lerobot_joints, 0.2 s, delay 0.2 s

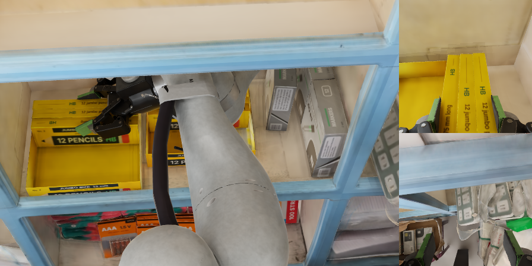R joints -3 -63 -8 -159 -4 125 -7, 350 -365 307, 50 0 -87, 1 -100 1, 88. L joints 89 -77 -105 -103 -15 100 -103, 513 207 56, -10 90 -43, 99 11 -1, 64. Camera -130 -36 941, 57 2 -82, 4 -100 0
{"right_j1.pos": -2.9, "right_j2.pos": -63.2, "right_j3.pos": -8.2, "right_j4.pos": -159.4, "right_j5.pos": -4.3, "right_j6.pos": 125.5, "right_j7.pos": -6.6, "right_grip.pos": 100, "left_j1.pos": 88.9, "left_j2.pos": -77.0, "left_j3.pos": -104.7, "left_j4.pos": -102.8, "left_j5.pos": -14.9, "left_j6.pos": 99.6, "left_j7.pos": -103.1, "left_grip.pos": 73}

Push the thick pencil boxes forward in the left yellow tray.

{"right_j1.pos": -2.9, "right_j2.pos": -63.2, "right_j3.pos": -8.2, "right_j4.pos": -159.4, "right_j5.pos": -4.3, "right_j6.pos": 125.5, "right_j7.pos": -6.6, "right_grip.pos": 100, "left_j1.pos": 88.7, "left_j2.pos": -77.0, "left_j3.pos": -104.2, "left_j4.pos": -102.9, "left_j5.pos": -15.0, "left_j6.pos": 99.5, "left_j7.pos": -102.8, "left_grip.pos": 28}
